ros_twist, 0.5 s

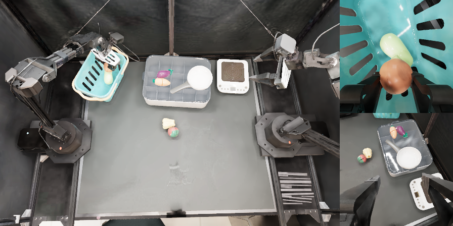R 138 -270 371, 27 74 -62, 95 -32 3, 71. L 339 296 80, 3 -1 -100, 61 79 1, 46. Camera -271 22 1069, 35 -1 -94, -3 -100 0

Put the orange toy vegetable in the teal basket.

right_twist: {linear: {x: 0.000, y: 0.000, z: 0.000}, angular: {x: 0.00, y: 0.00, z: 0.00}}
right_gripper: {position: 0.071}
left_twist: {linear: {x: 0.000, y: -0.001, z: -0.029}, angular: {x: 0.00, y: 0.00, z: 0.00}}
left_gripper: {position: 0.041}
